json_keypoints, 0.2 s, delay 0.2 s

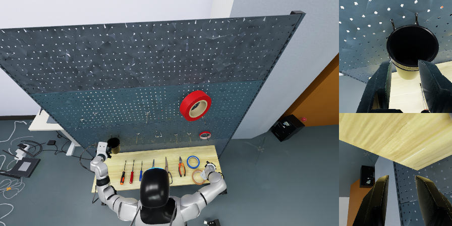R 301 -354 106, 48 -33 -81, 69 71 12, 30. L 353 346 318, 85 3 -53, -8 -98 -18, 30. Camera -91 -58 1198, 63 0 -77, -1 -100 -1
{"right": {"points": [244.0, -314.3, 204.0, 284.0, -371.5, 103.2, 318.8, -335.7, 109.3]}, "left": {"points": [250.7, 342.9, 381.3, 350.7, 321.9, 313.5, 354.6, 370.9, 322.5]}}

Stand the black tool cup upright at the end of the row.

{"right": {"points": [244.1, -314.2, 204.1, 284.2, -371.5, 103.3, 319.0, -335.5, 109.4]}, "left": {"points": [256.3, 353.1, 377.4, 359.9, 337.6, 313.8, 359.3, 387.0, 320.2]}}
